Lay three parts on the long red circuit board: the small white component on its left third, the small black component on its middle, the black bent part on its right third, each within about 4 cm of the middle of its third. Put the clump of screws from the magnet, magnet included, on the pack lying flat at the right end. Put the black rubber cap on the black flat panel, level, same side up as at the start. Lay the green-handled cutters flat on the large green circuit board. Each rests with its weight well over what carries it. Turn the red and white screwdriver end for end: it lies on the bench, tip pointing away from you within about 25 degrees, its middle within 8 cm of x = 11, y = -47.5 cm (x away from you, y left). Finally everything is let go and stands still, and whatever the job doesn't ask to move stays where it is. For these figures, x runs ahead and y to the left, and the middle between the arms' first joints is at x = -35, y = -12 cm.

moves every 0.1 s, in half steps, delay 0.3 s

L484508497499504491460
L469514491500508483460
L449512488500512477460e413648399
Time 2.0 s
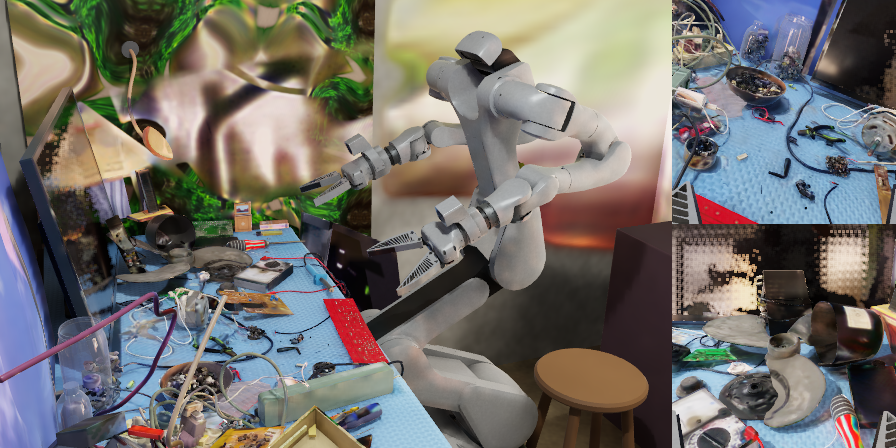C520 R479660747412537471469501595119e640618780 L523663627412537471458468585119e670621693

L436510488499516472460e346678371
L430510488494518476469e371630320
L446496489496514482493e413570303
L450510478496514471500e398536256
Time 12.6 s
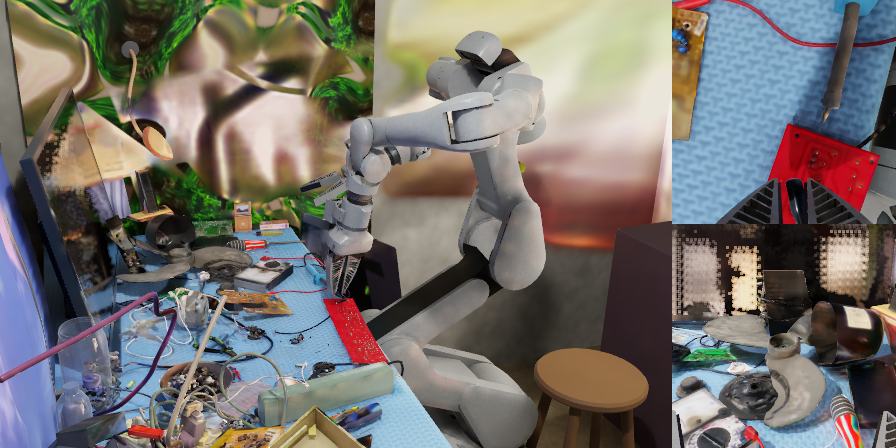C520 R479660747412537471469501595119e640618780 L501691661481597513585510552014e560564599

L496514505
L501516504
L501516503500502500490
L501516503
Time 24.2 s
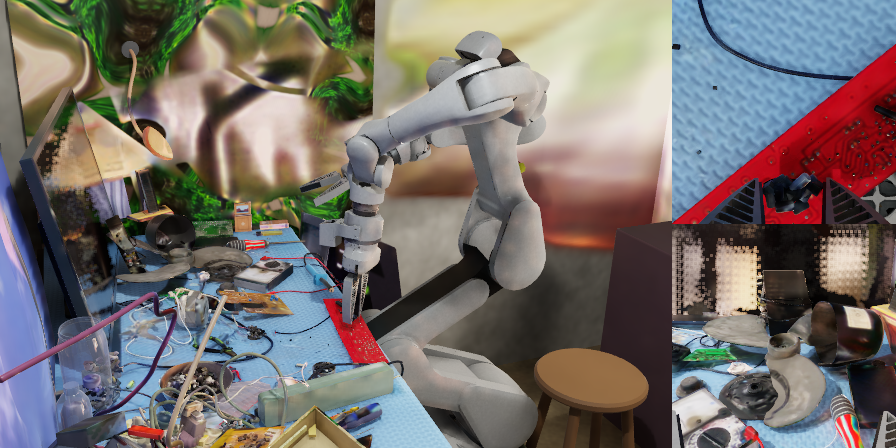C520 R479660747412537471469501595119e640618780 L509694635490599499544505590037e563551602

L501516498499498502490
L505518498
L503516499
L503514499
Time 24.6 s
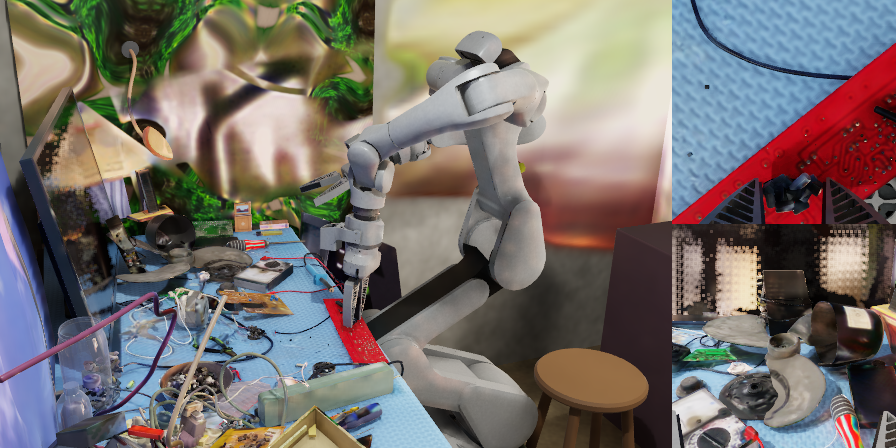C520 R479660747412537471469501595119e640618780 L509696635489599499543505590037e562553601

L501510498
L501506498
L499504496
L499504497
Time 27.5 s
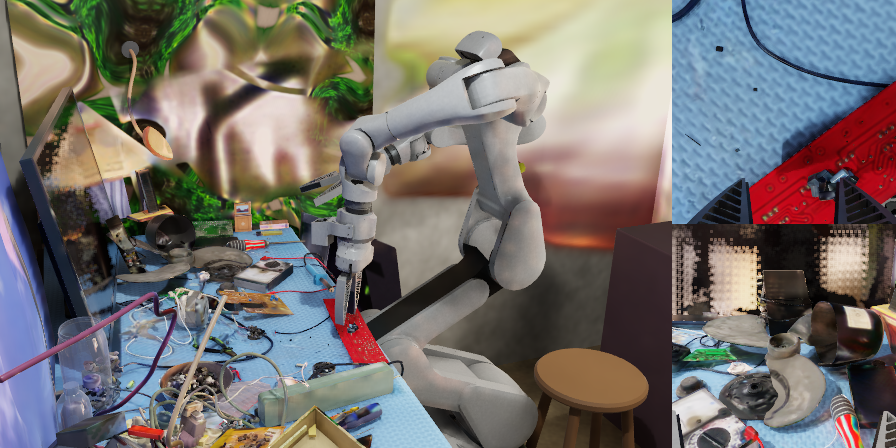C520 R479660747412537471469501595119e640618780 L504690627491600500540504592054e564551601

L466498446499494496500
L468498448501494496500
L468496448502494494500
L481496470499496496500e472496524
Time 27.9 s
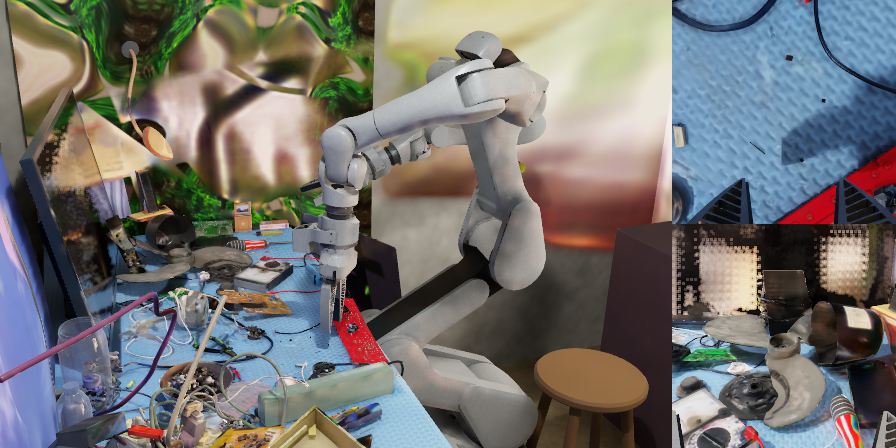C520 R479660747412537471469501595119e640618780 L496689616494600500536503593054e559551604

L483498475499496497500
L471492473501496498500
L472494467
L489500483
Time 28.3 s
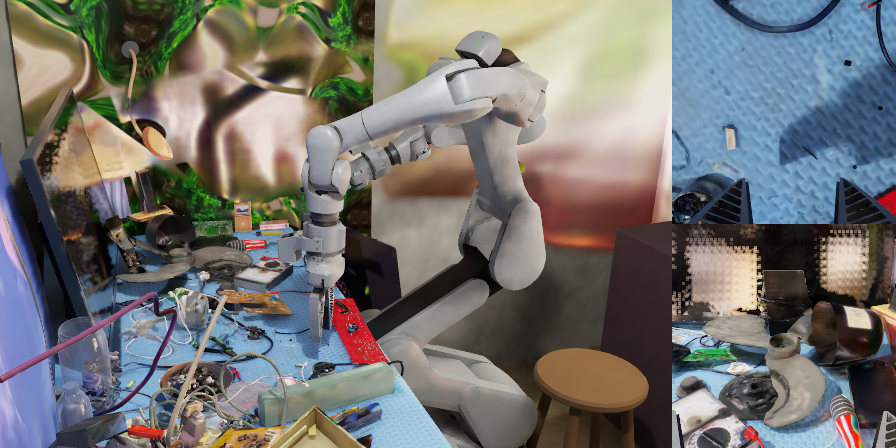C520 R479660747412537471469501595119e640618780 L491689607497600500533501594054e554552608

L492500487501498498500
L489500483e479500522
L489500483501498498500e479498524
L481492493
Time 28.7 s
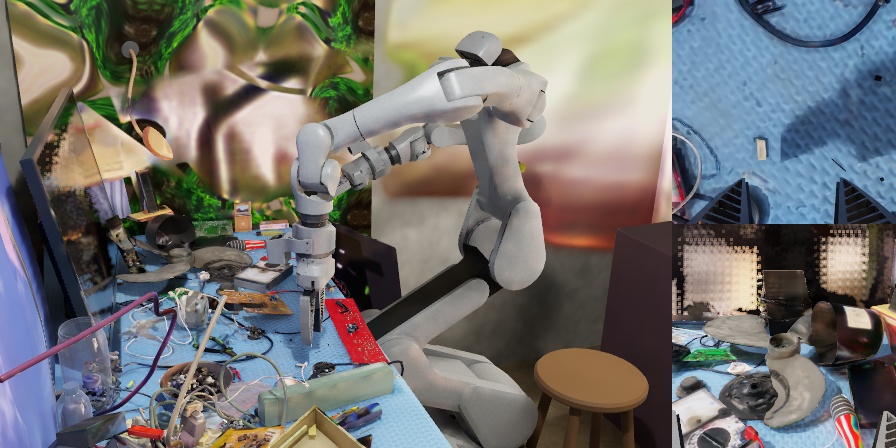C520 R479660747412537471469501595119e640618780 L487688602498600500531501595054e550553611

L486494493
L491498490
L493500491501498498500
L494500492
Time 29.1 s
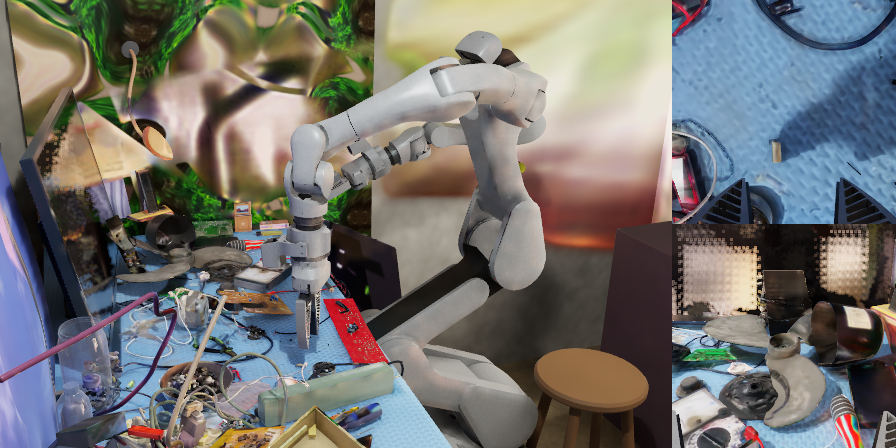C520 R479660747412537471469501595119e640618780 L485688599499600501530500595054e547554614

L496500492
L499500496
hold
hold
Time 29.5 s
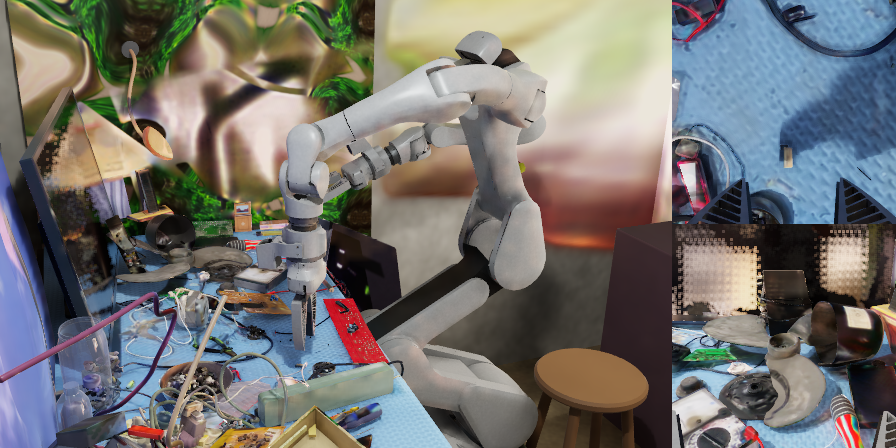C520 R479660747412537471469501595119e640618780 L483687597499600501529499596054e545555616

hold
L496514501500498500474
L491528501500496500474
L492538506500496500490
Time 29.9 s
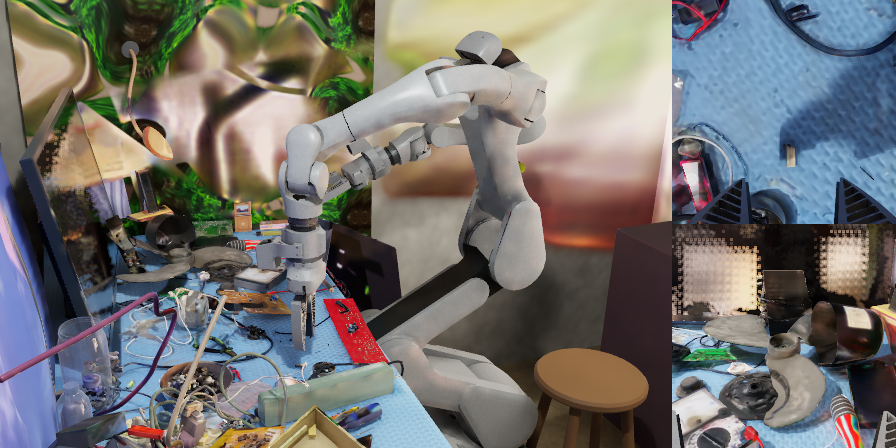C520 R479660747412537471469501595119e640618780 L483687597500600501529499596054e544555616

L493538508
L495534507
L496528505
L498522506
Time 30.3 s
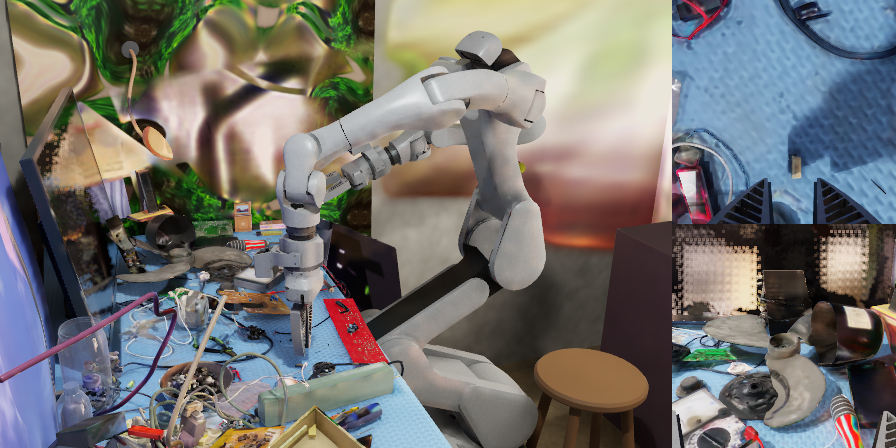C520 R479660747412537471469501595119e640618780 L482693596500600500527500596026e542559617

L498518506
L498514506
L498512506
L496510505
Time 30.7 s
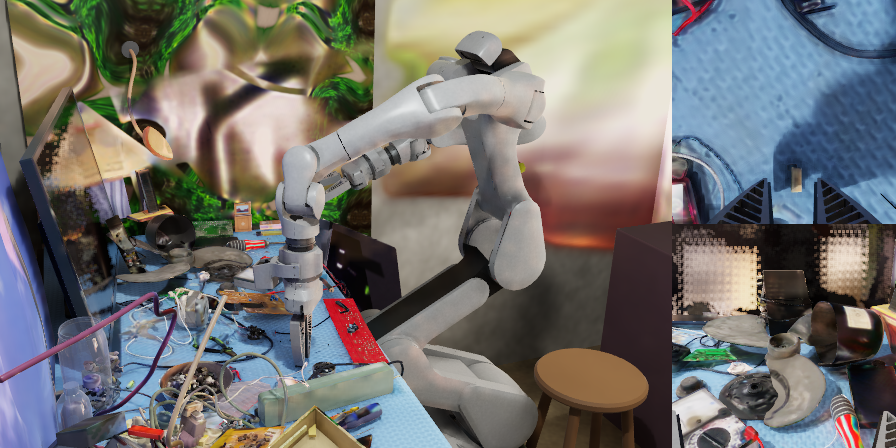C520 R479660747412537471469501595119e640618780 L482698596500600500527500596026e541563618

L496510505
L498510506
L498506506
L496502505
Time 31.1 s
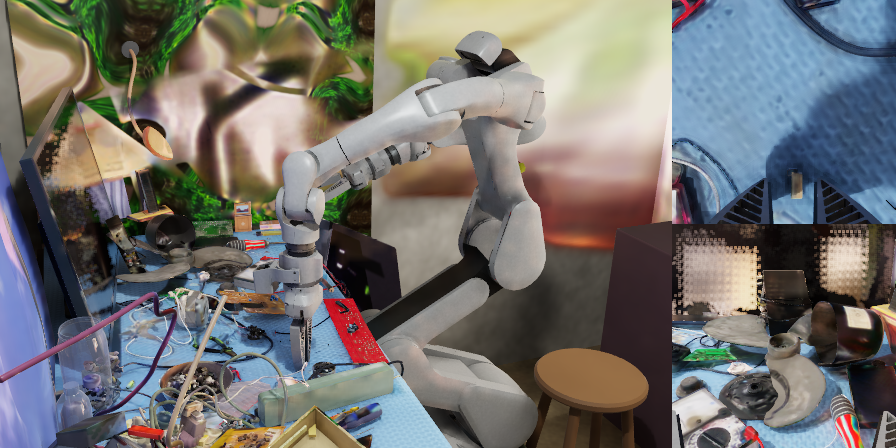C520 R479660747412537471469501595119e640618780 L482701596500600500527500596026e540564618

L496502505
L498502506
L498502506
L496502505
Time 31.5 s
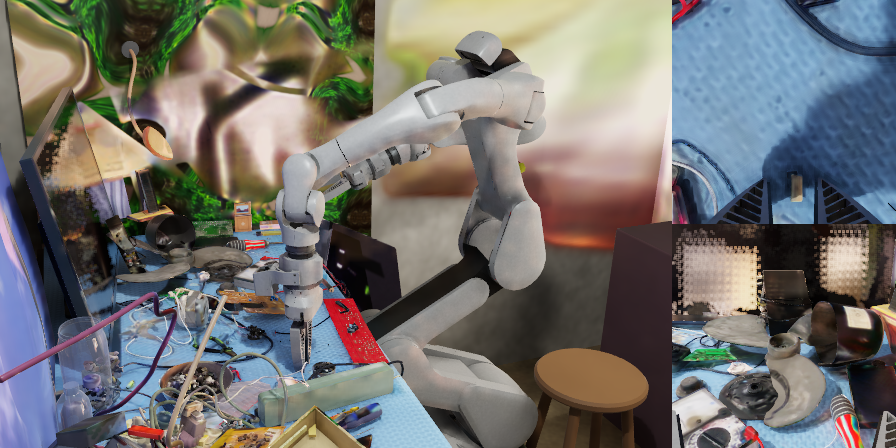C520 R479660747412537471469501595119e640618780 L482702596500600500527500596027e540565618

L496502505
L498502506
L498502506
L496502505
L496502505
L498502506
L498502506
L496502505
L496502505502498501473
L498502506502498501473
L499498504502500501493
L499498504502500501495
L499498504500500500495
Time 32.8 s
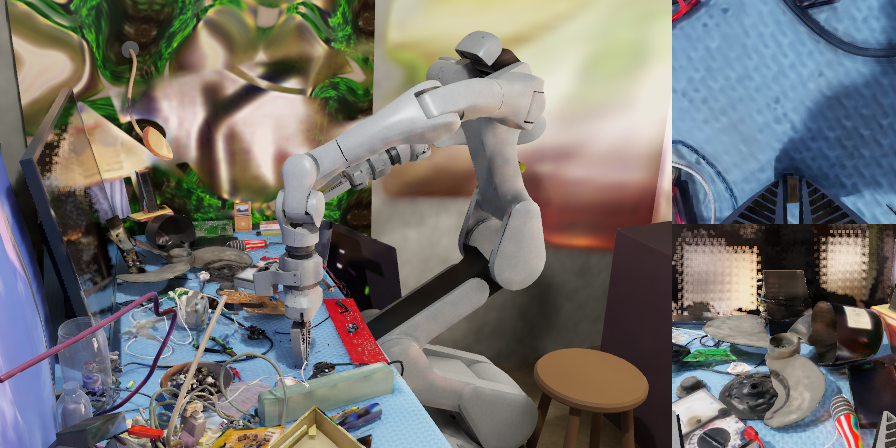C520 R479660747412537471469501595119e640618780 L482702597500600500526500596007e540565618

L499498504500500500495
L499480504
L501464504
L500448500
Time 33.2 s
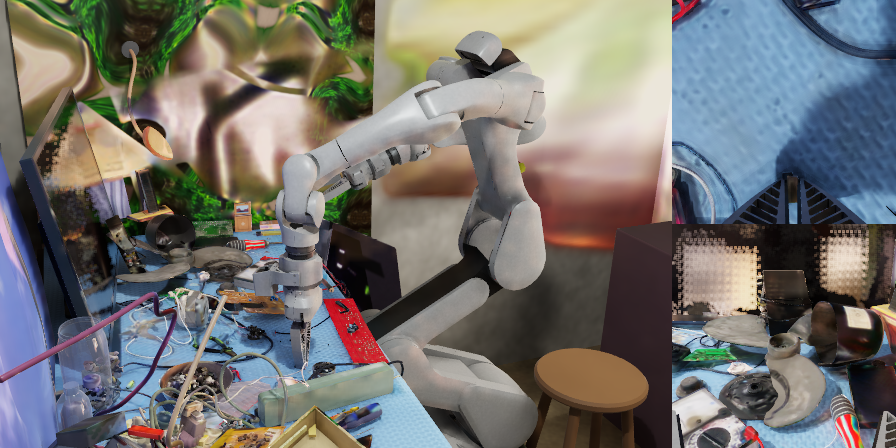C520 R479660747412537471469501595119e640618780 L482702597500600501526499596006e540565618

L500442500
L501462496
L501486496
L504498495
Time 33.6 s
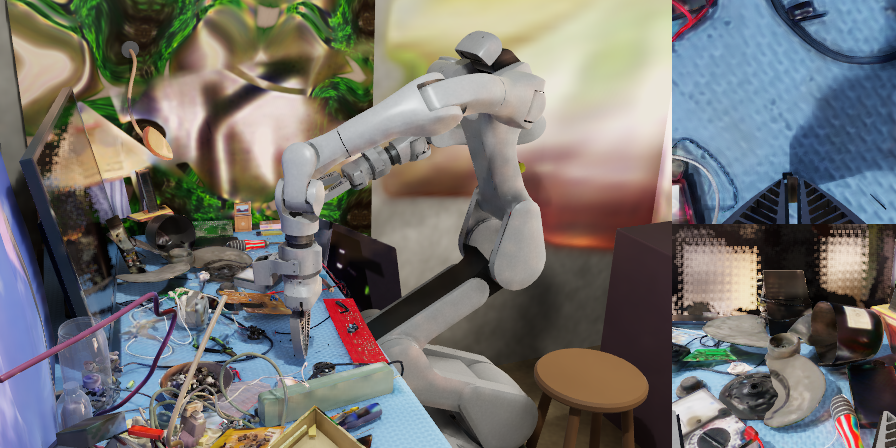C520 R479660747412537471469501595119e640618780 L481695598500600501527499596006e541561618

L503498497
L501498496
L501498496
L501498496
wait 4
L516500503499500502495
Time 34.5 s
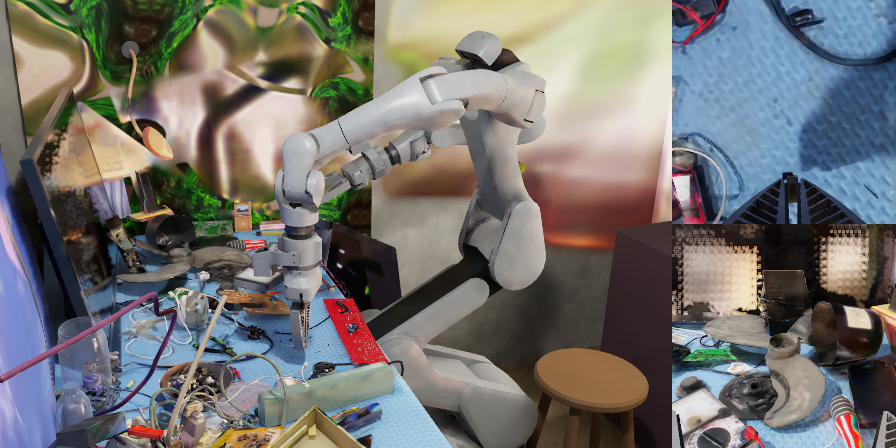C520 R479660747412537471469501595119e640618780 L481691597500600501526499596006e543558617

L533500510
L547496523501500504495
L553494525502500507495
L556494526502500507495
L555494526502500507495
L554496528502500507495
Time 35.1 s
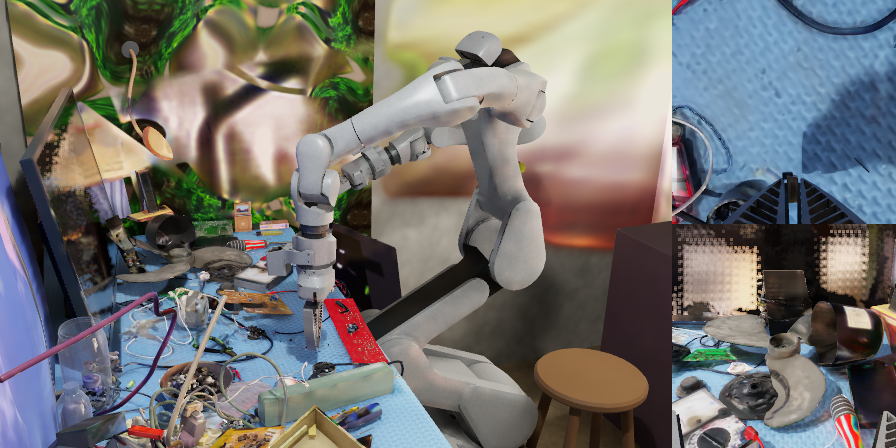C520 R479660747412537471469501595119e640618780 L489692599498600499527501596006e550555611

L552494527502500507495
L552494527502500507495
L549494528502500507495
L529496521
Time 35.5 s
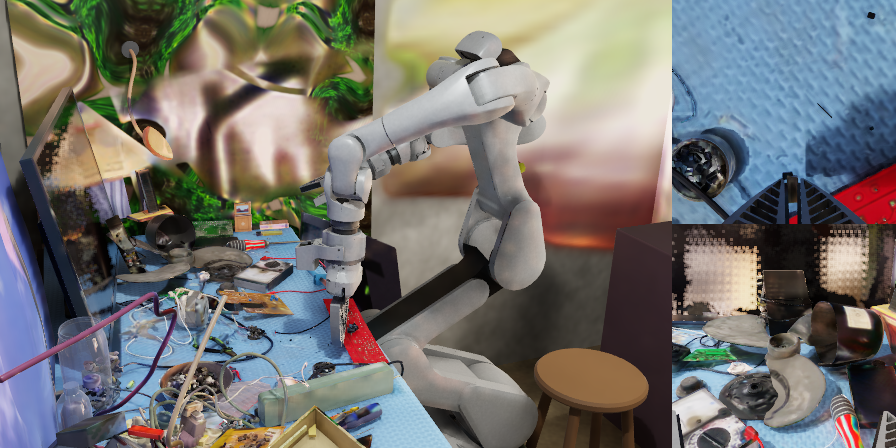C520 R479660747412537471469501595119e640618780 L502692603494600499527503596006e564551601

L519500517502498505495
L524508515
L516506514
L507508511501500503495
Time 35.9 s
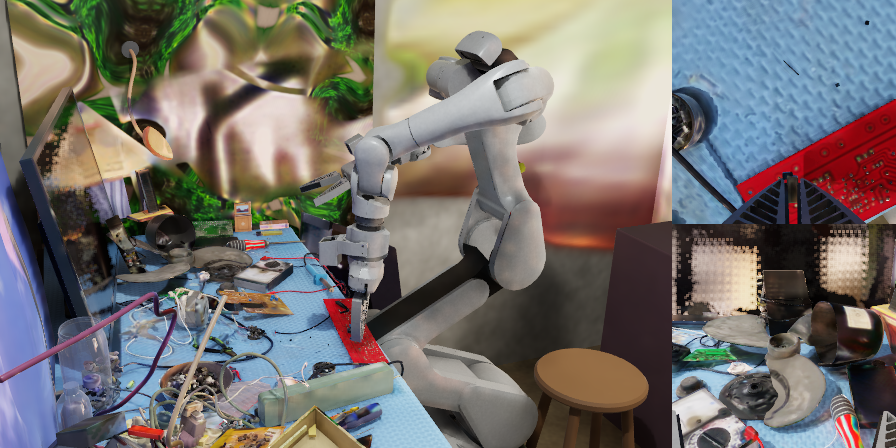C520 R479660747412537471469501595119e640618780 L511691606491600498527504596006e575551596

L509514512
L507512509
L502514505
L501516504
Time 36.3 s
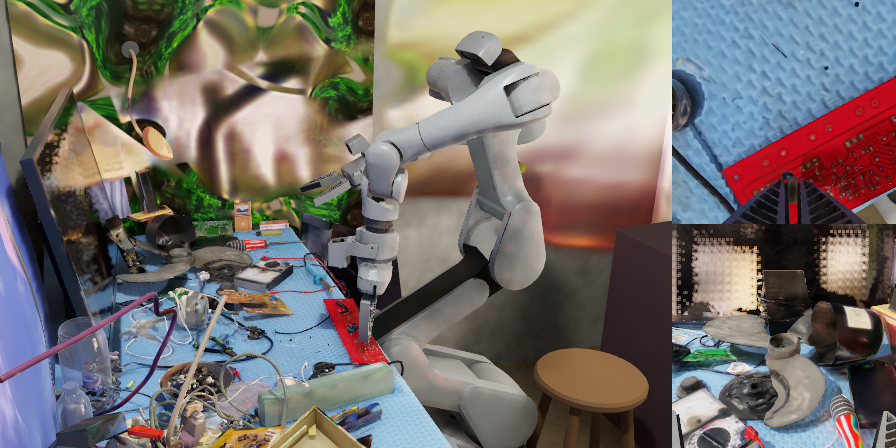C520 R479660747412537471469501595119e640618780 L515693608490600498527504596006e578552594

L501516504
L501516503
L501516503
L501514503
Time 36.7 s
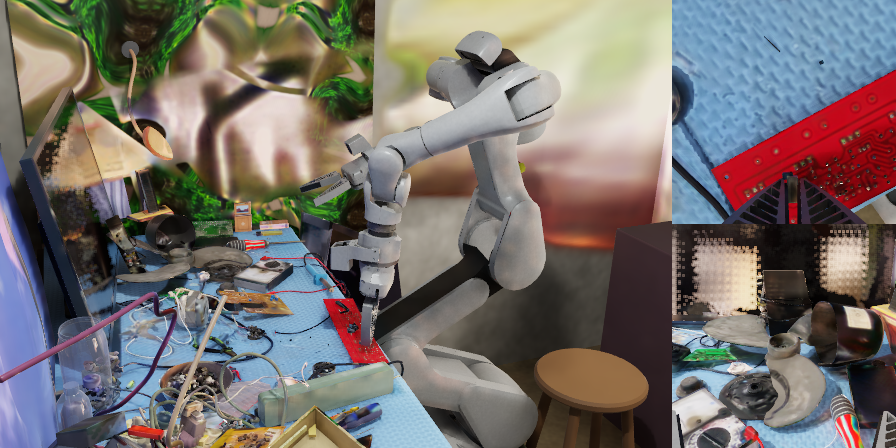C520 R479660747412537471469501595119e640618780 L516695609490599499527504596006e579554594

L499514502
L499510502
L500506500e506508496
hold
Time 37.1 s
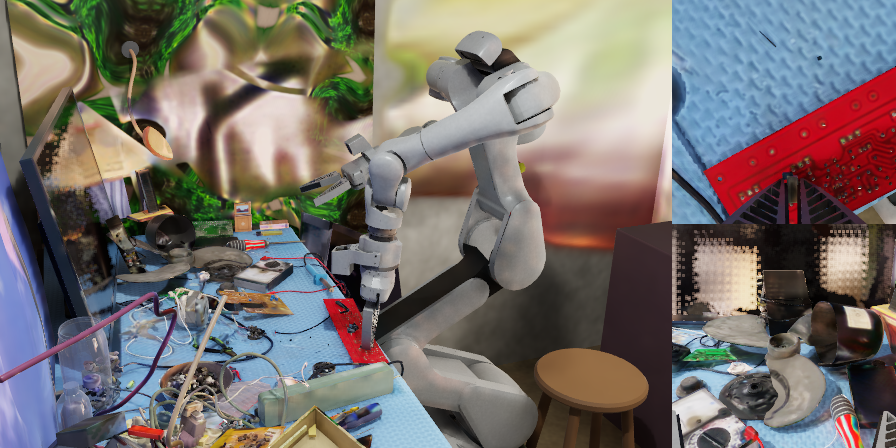C520 R479660747412537471469501595119e640618780 L516698609490599499527504596006e578555594

L504504501
hold
hold
hold
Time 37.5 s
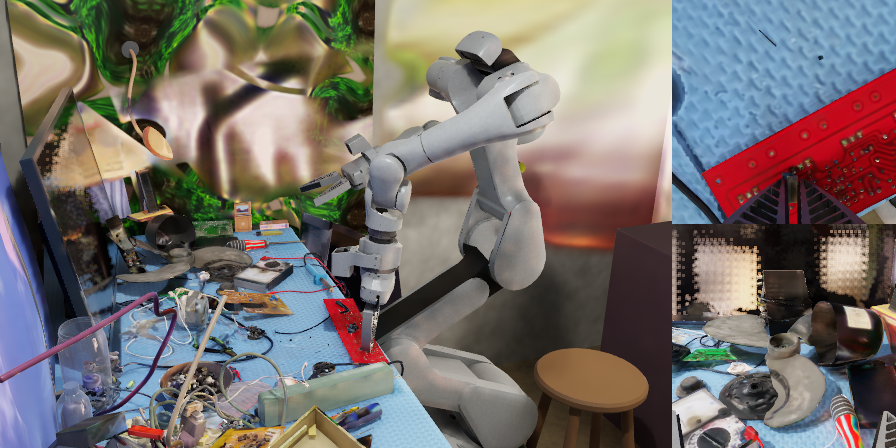C520 R479660747412537471469501595119e640618780 L516699609490599499527504596006e578556593

hold
hold
L499500502499500502524
L500500500499500502524
L497500501502500501518
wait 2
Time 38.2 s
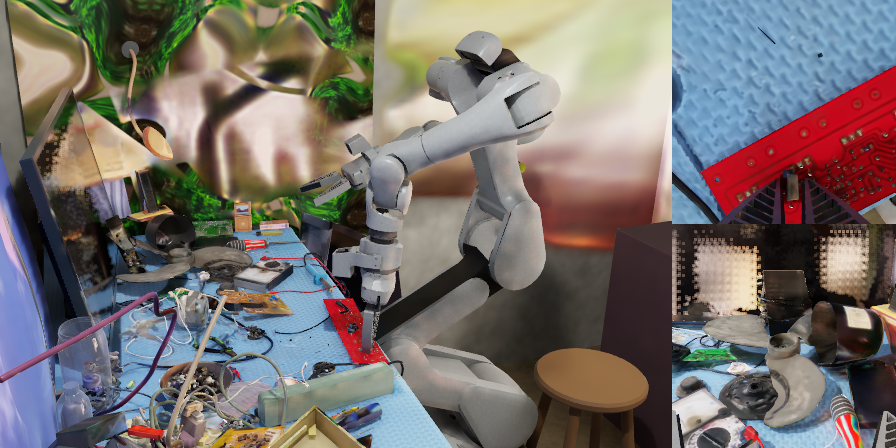C520 R479660747412537471469501595119e640618780 L516699609489599498527504596019e579556593

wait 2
L498480499
L496460501
L490458505501502503500
L482464504502504505500
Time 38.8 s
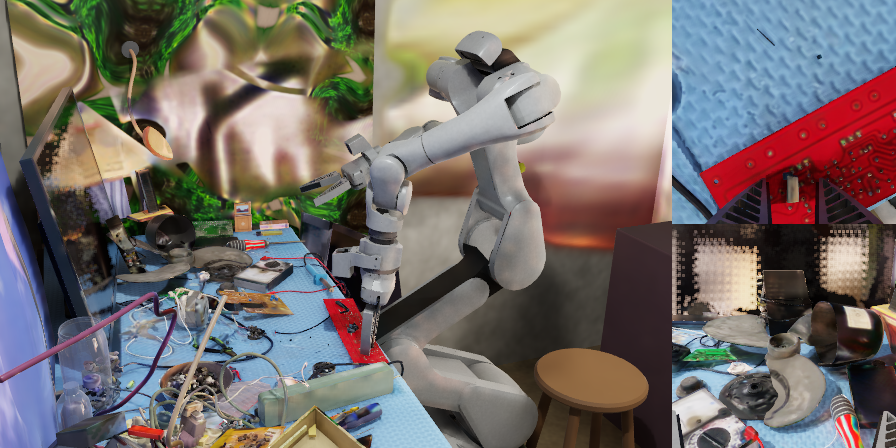C520 R479660747412537471469501595119e640618780 L516699609489599499527504596028e579556593

L469476504504506506500
L458482504504508506500
L443488505506510508500
L435496509507512511500
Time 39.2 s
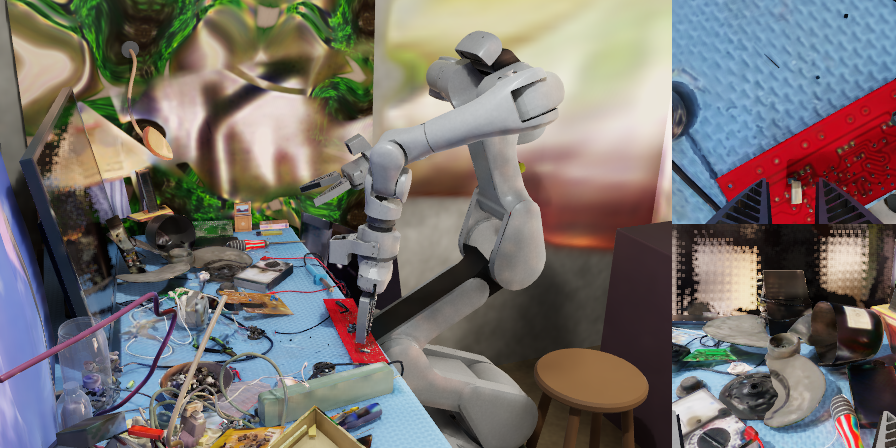C520 R479660747412537471469501595119e640618780 L513692610487599500529504596028e581553593

L433498510509512512500
L432500512509512510500
L431500509509512512500
L433500510509512512500e478520501
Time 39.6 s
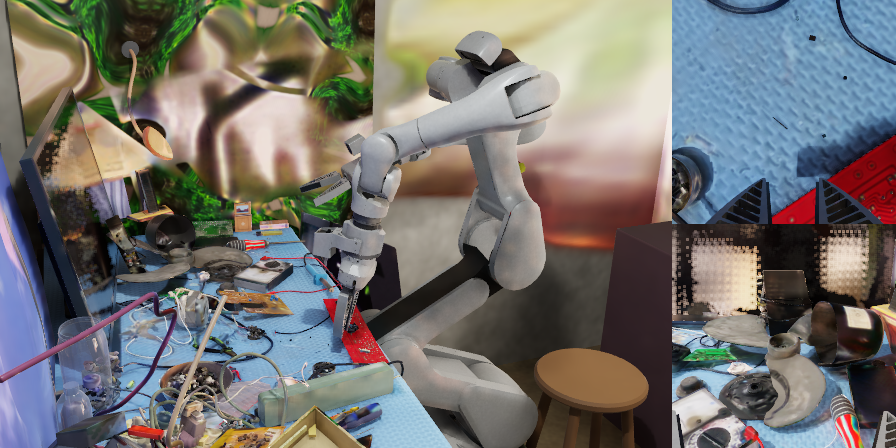C520 R479660747412537471469501595119e640618780 L500689611480598506536502593028e578553594

L433498510509512512500
L439506510507512509500
L435502511507512509500
L433500510509512510500
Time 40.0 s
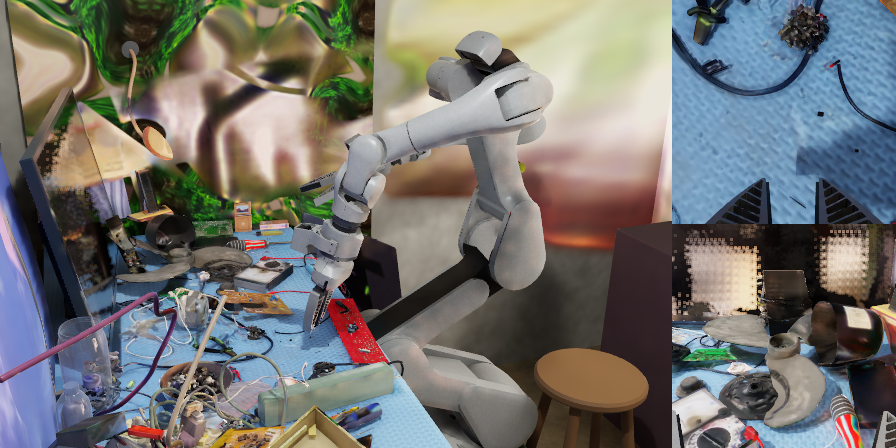C520 R479660747412537471469501595119e640618780 L485687612471595514545500590028e573555595

L433502510509514512500
L431502509509514512500
L432502512509512512500
L433502510507512511500e464538513
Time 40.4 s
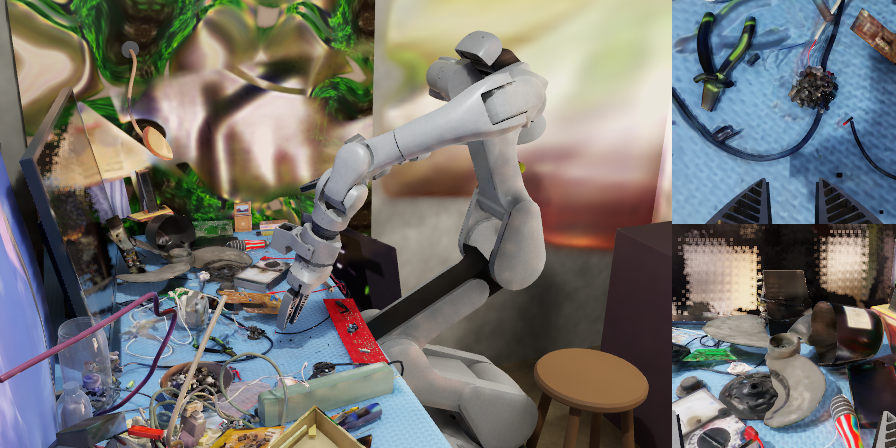C520 R479660747412537471469501595119e640618780 L471687614466591522552499585028e567558597

L439502510507512509500e464540513
L457514506507508505500
L464510506505508504500
L479506505503506503500
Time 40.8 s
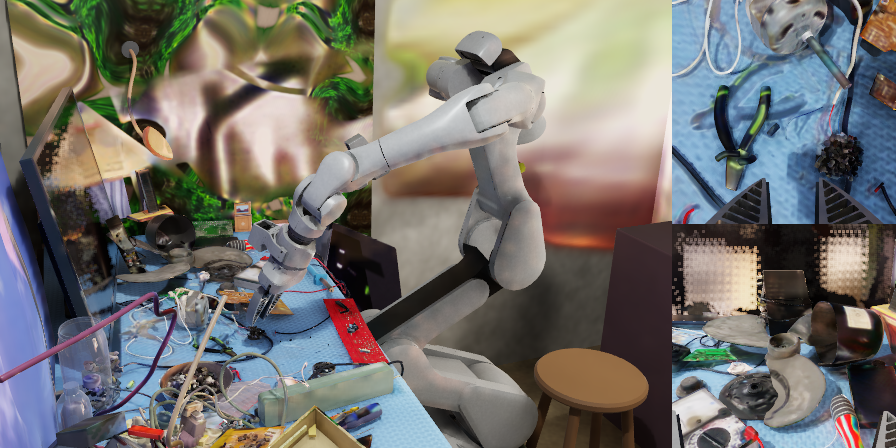C520 R479660747412537471469501595119e640618780 L456685616460586530560500580028e559563600

L483504505501504503500
L481502506503504503500
L479502505503504503500
L484504503
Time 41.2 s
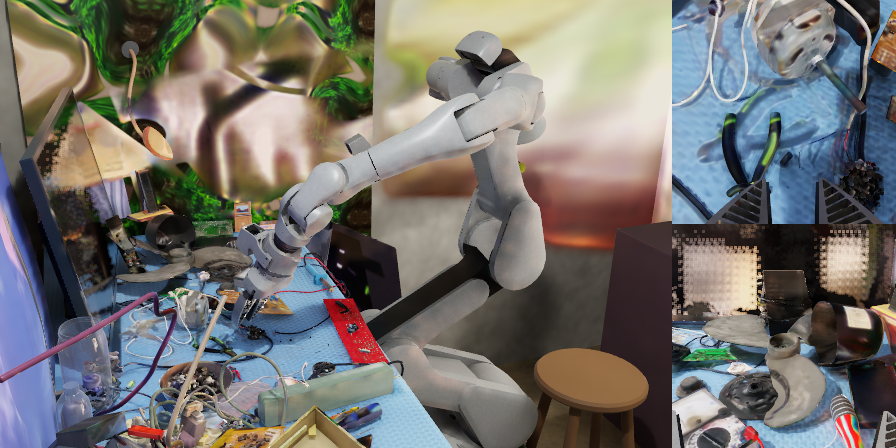C520 R479660747412537471469501595119e640618780 L449686616458584535564500577028e554568603

L488502504502502501500
L490502505501504503500
L490504503
L490502503502502501500
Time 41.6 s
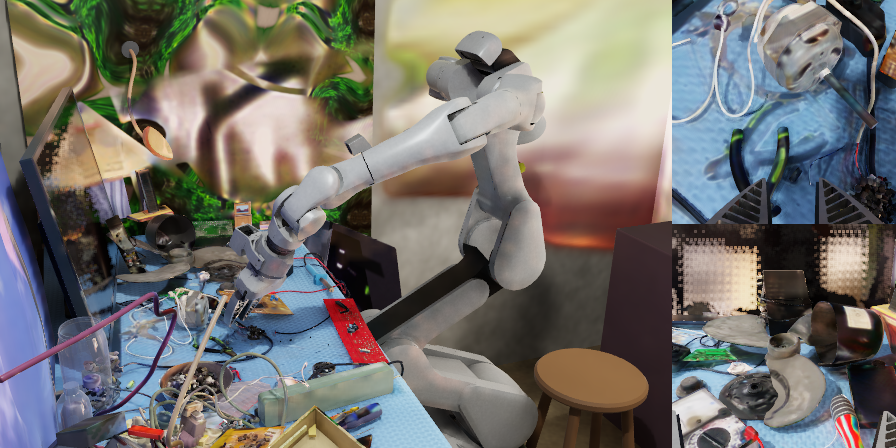C520 R479660747412537471469501595119e640618780 L445685617457583537565500576028e551570605

L490502505504502501500
L494502504
L501504503
hold
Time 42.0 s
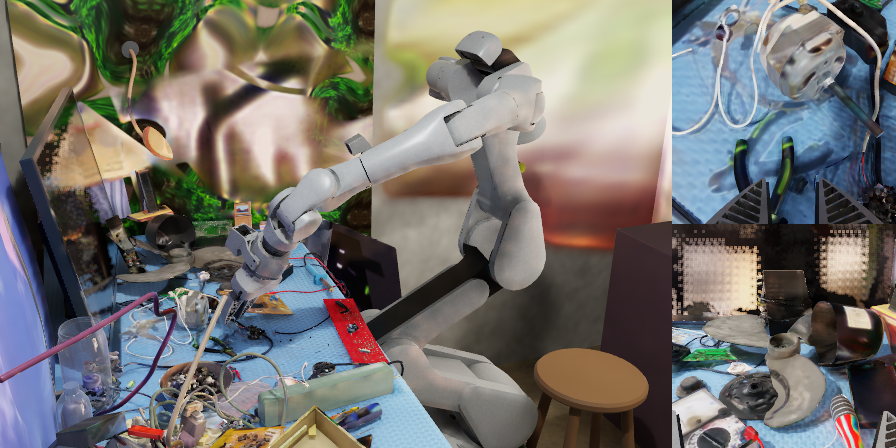C520 R479660747412537471469501595119e640618780 L443685617457582538567500574028e549571606

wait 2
L494516506500498500500
L485528512500494500500
L481540519501494498500
L483542517501494498500
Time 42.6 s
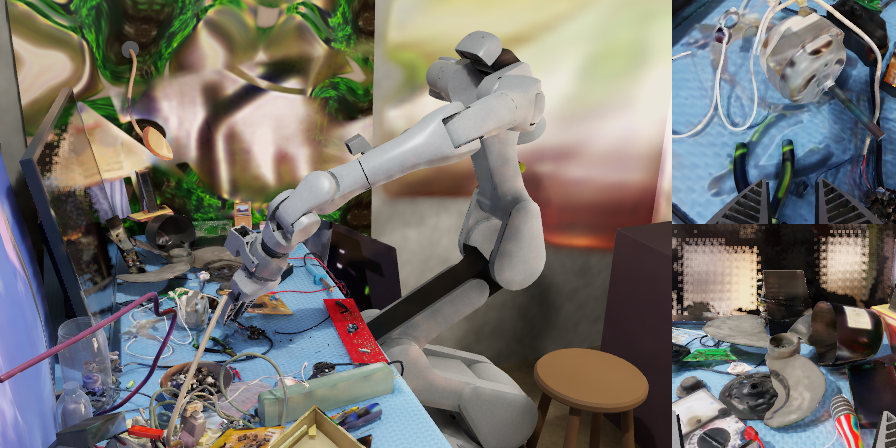C520 R479660747412537471469501595119e640618780 L442686617457581539567500574028e548573607

L486540516
L495524509
L495518509
L490516511
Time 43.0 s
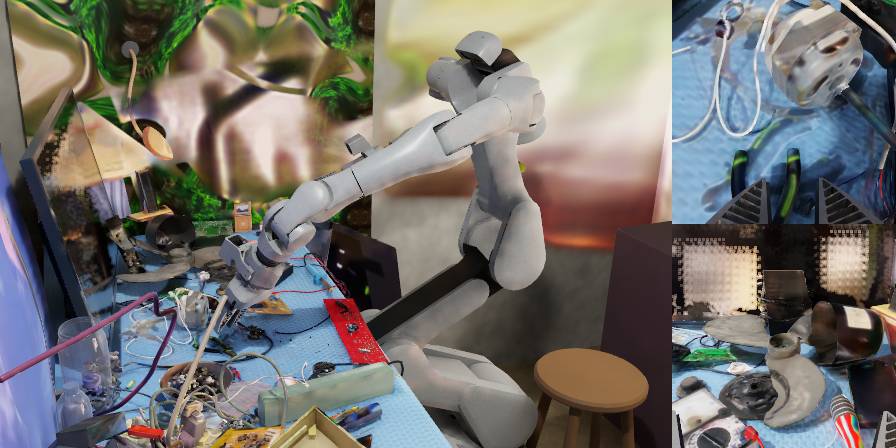C520 R479660747412537471469501595119e640618780 L438693620455581537564501577028e545577610

L490518511
L494516511
L495512509
L495510509
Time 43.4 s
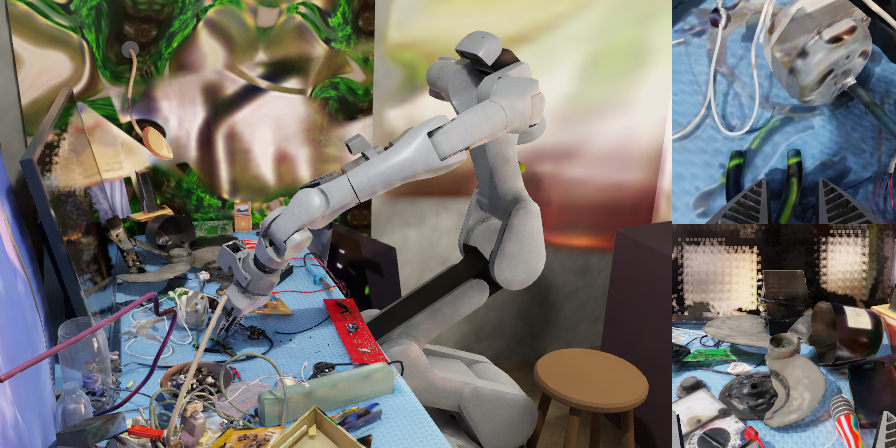C520 R479660747412537471469501595119e640618780 L437696621455581537564501577028e543580612

L495510509
L495510509
L495508509
L497504508
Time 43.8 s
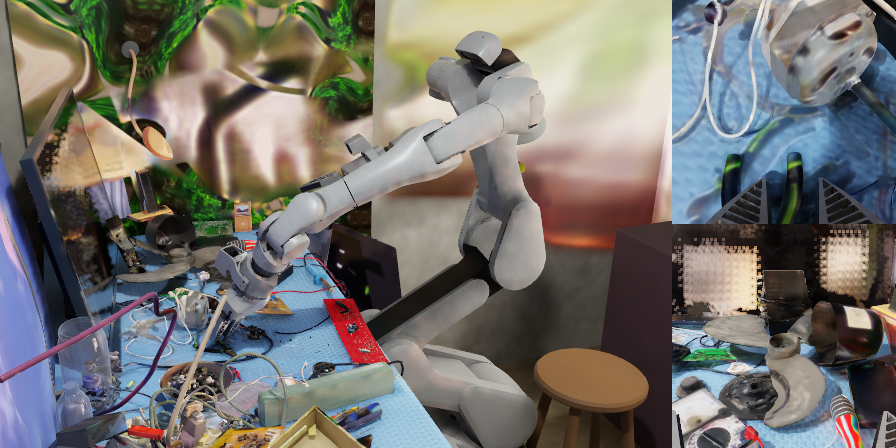C520 R479660747412537471469501595119e640618780 L436699622455582537564501577028e541582615

L500502506
hold
hold
hold
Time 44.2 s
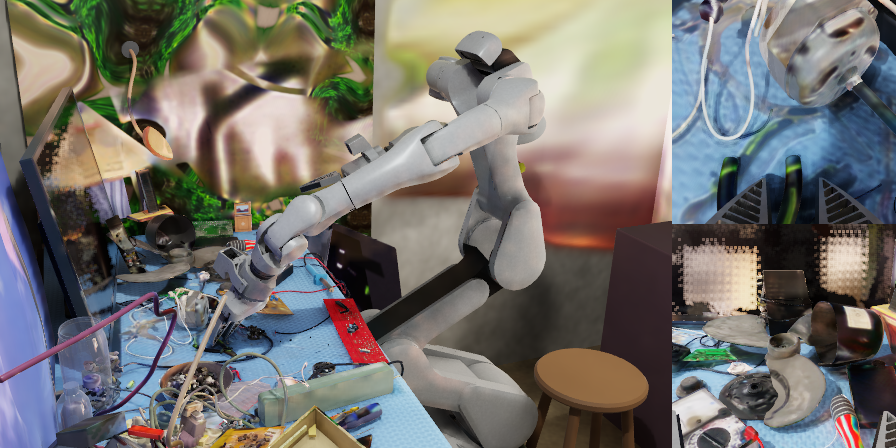C520 R479660747412537471469501595119e640618780 L435700623455582537564500577028e540584616

hold
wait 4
L500500500500498500472
L500500500500500500472
L501498496500500500489
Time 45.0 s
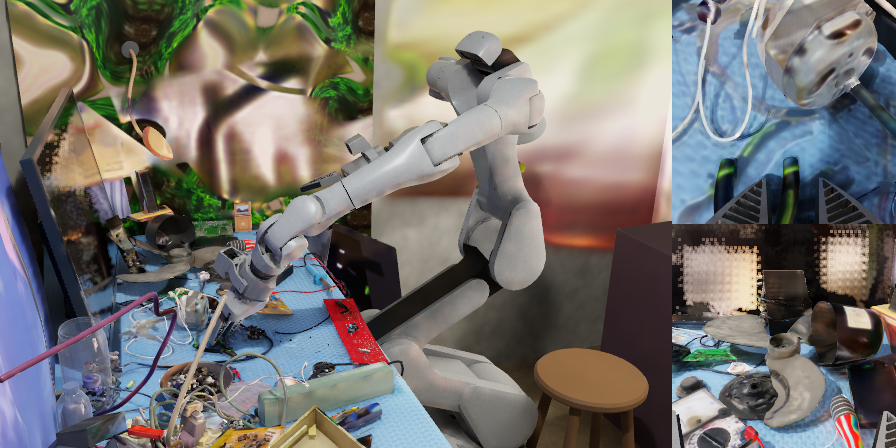C520 R479660747412537471469501595119e640618780 L435700623455581537564500577028e540584616

L499500496500500500489
L499500497500500500489
L506474496
L512448491
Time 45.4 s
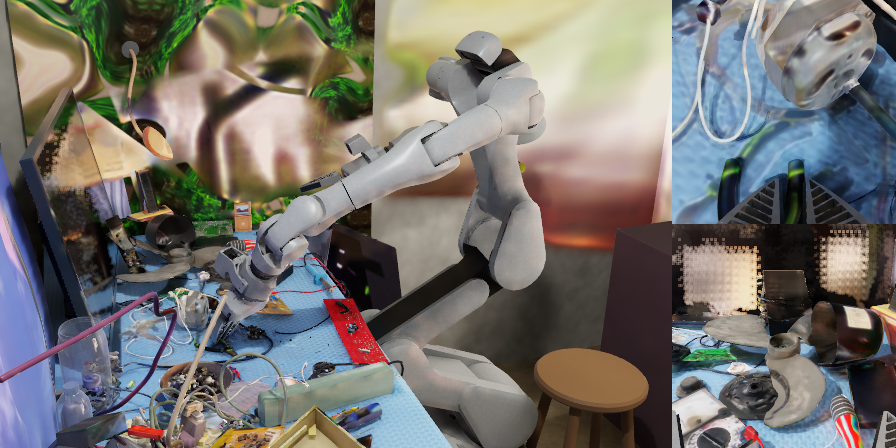C520 R479660747412537471469501595119e640618780 L435700623455581537564500577013e540583615

L514420479
L517404476
L509436480
L501474485
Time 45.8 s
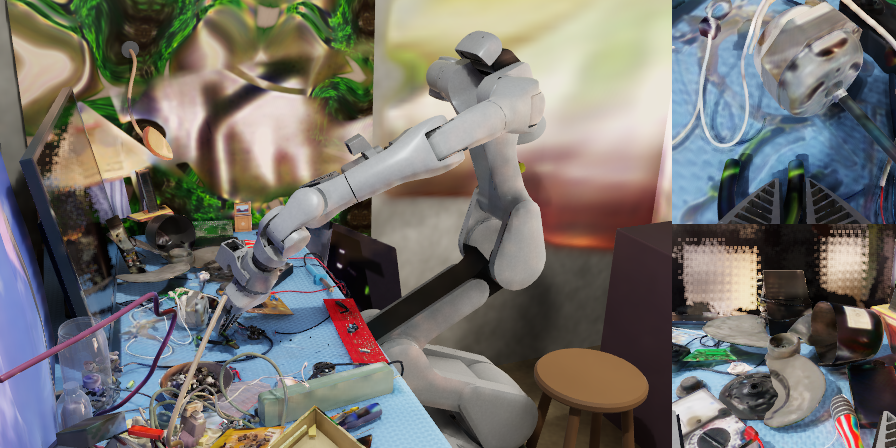C520 R479660747412537471469501595119e640618780 L437694623455581538564499577013e543579612

L502498494
L502500494
L502500494
L501500496
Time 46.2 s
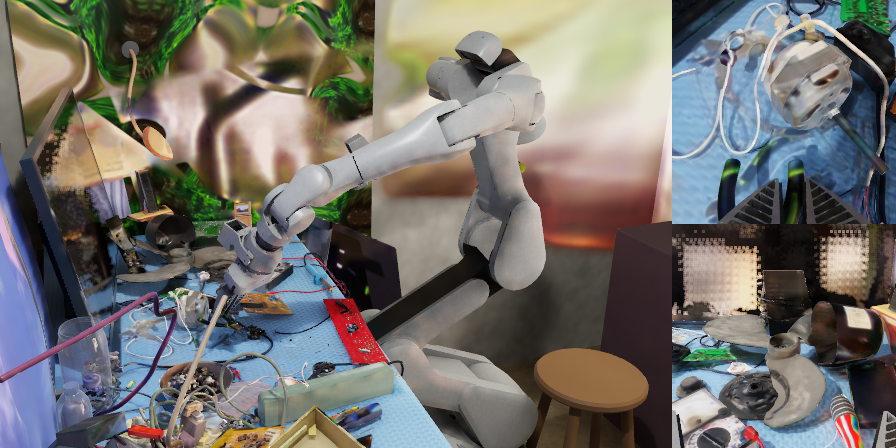C520 R479660747412537471469501595119e640618780 L438684621455581538564500577013e547571608

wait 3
L520504498498506499490
L537508498500512500490
L549506498502518501490
L558508497502522501490
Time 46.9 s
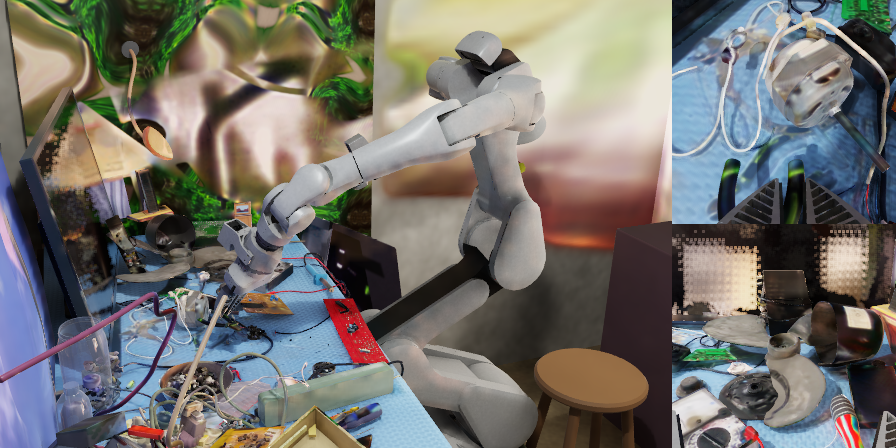C520 R479660747412537471469501595119e640618780 L439684621456581537564500577013e548571608

L562508499501522503490
L562508499501522503490
L562506499502522501490
L561506496502522501490
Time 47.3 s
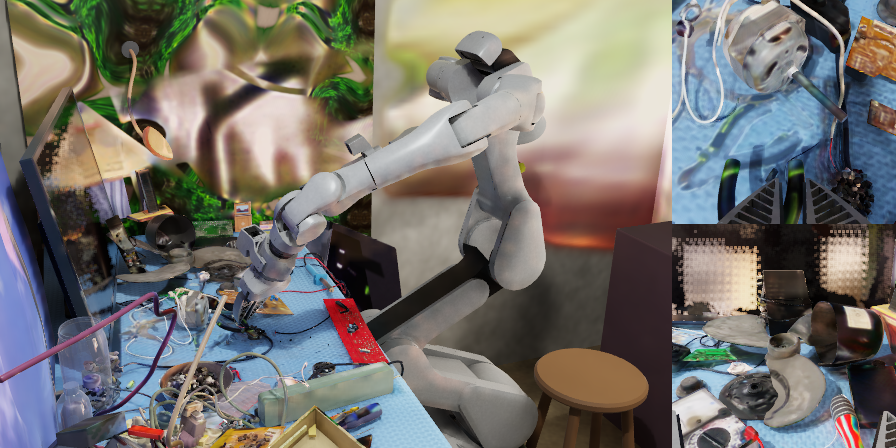C520 R479660747412537471469501595119e640618780 L450687620461582543574500567013e552571604

L562508499502522501490e531514477
L564510499499522502490e533514478
L568520499502522501490
L559516500503520499490
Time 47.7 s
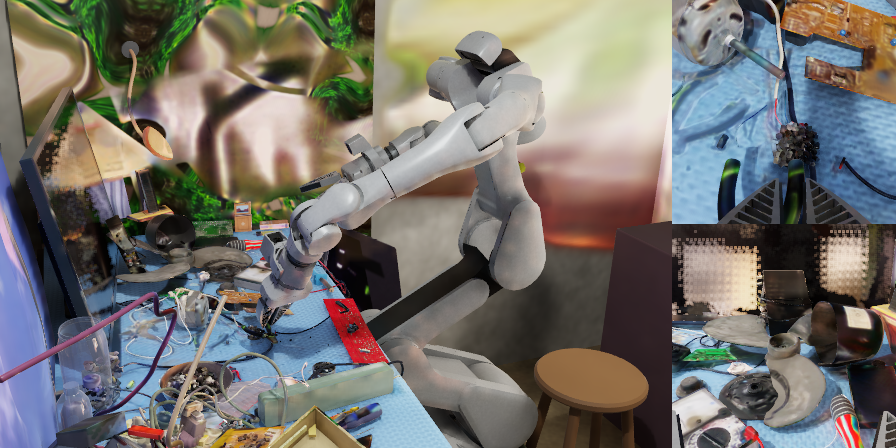C520 R479660747412537471469501595119e640618780 L463689618469582548584500555013e557572600

L537512498500512500490
L526516499500508500490
L525520502502508501490
L523520502502506501490
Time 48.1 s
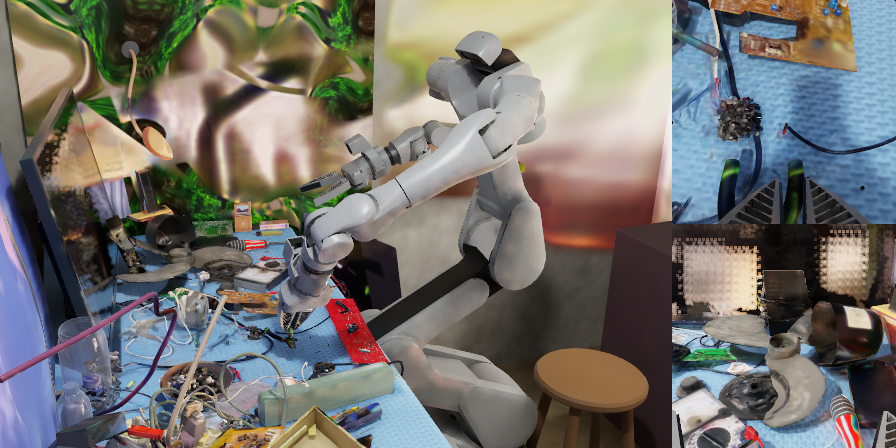C520 R479660747412537471469501595119e640618780 L475691618476582552591500542013e562574597

L515520501
L508518501500502500490
L506518500
L504516501
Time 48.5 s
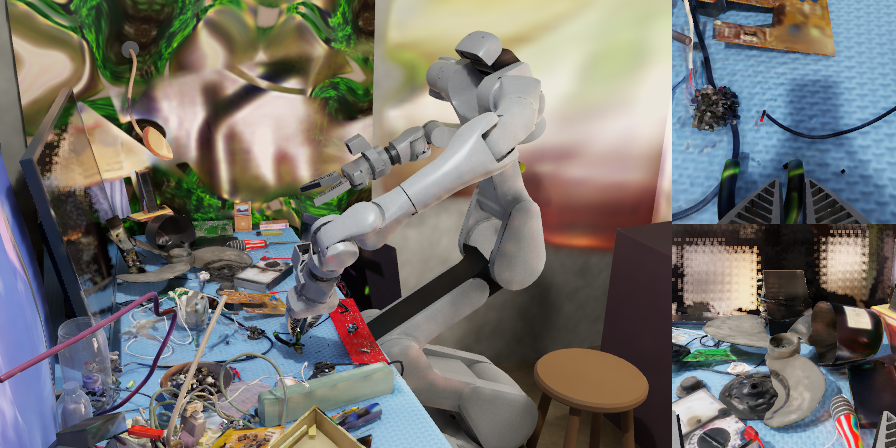C520 R479660747412537471469501595119e640618780 L479694618478581554593500538013e563576596

L504516501500502500490
L504514501
L504514501
L501512503
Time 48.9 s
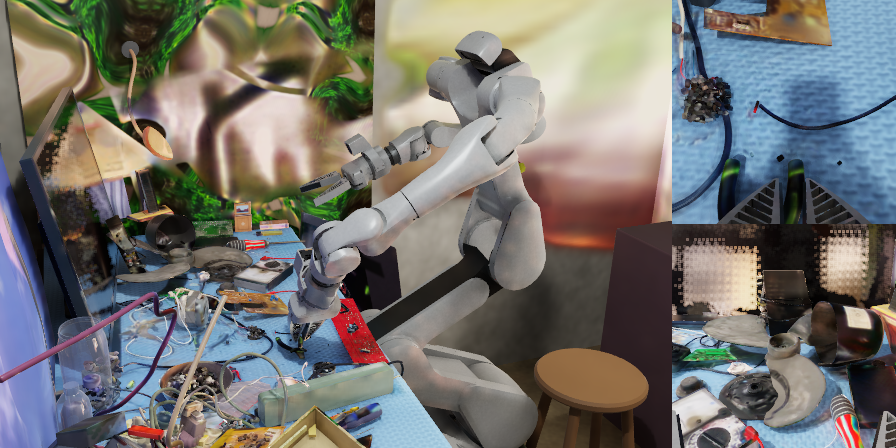C520 R479660747412537471469501595119e640618780 L480697617478582554593500537013e562578596

L501506503
hold
hold
hold
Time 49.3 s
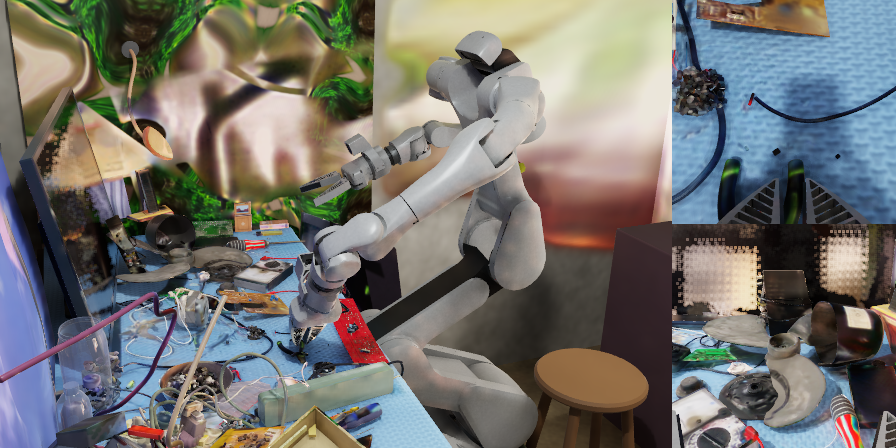C520 R479660747412537471469501595119e639618780 L481700617479582554593500537013e562579597

hold
R487500483504496495460 L499500502500502500517
R476500466505490491460 L499502502500502500517
R461492454508486490460 L500470500500500500514
R456490444508484488460 L503440499
R465482460504490495464 L499452496
